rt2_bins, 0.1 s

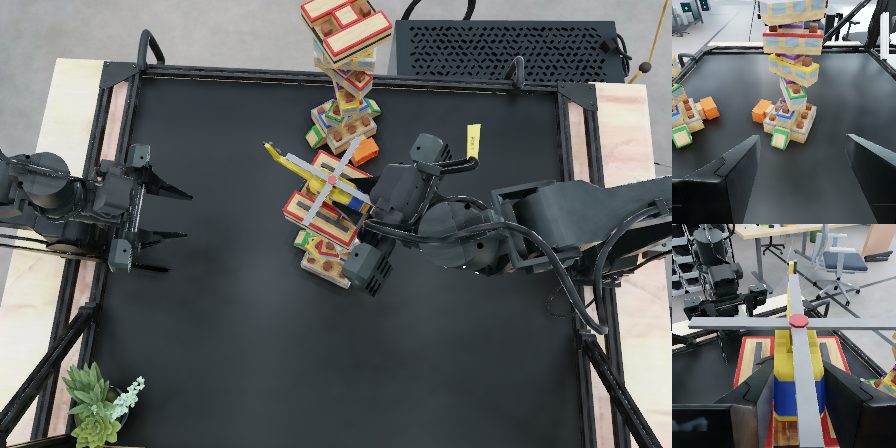R -15 -15 366, 41 81 -42, 89 -45 0, 28. L -1 235 200, -1 -94 -33, -100 1 1, 56. Camera -223 -13 959, 28 2 -96, 5 -100 0

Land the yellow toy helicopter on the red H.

0 128 128 129 129 129 128 255 128 128 128 128 128 128 72
